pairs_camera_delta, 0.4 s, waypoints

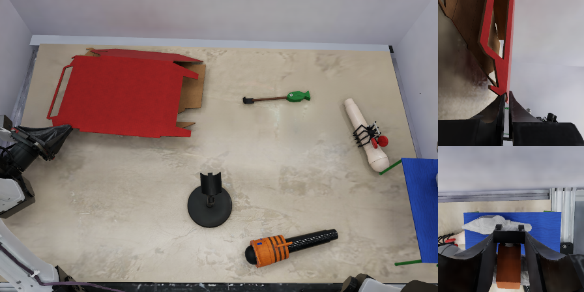R 510 80 633, 65 34 68, -2 90 -43, 37. L -396 -46 864, 49 -76 42, 3 -47 -88, 3. Camera 862, 3 -41 -91

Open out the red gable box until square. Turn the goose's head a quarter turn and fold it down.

R: position x=+7 y=+11 z=+16 rotation rx=+1.4 ry=+5.3 rz=-0.6 grip=-16 | L: position x=+1 y=+3 z=-2 rotation rx=+0.2 ry=+0.2 rz=+0.0 grip=-3
